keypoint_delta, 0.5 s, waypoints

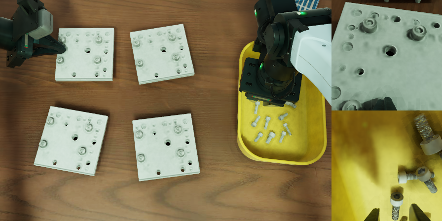R 200 674 242, -1 100 -6, 97 0 -24, 20. L -204 664 339, 77 63 5, 10 -5 -99, 0. Camera 712, 2 95 30, 100 -2 0

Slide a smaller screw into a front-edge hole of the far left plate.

R499523502502501493511498491 L500500500500500500500500500
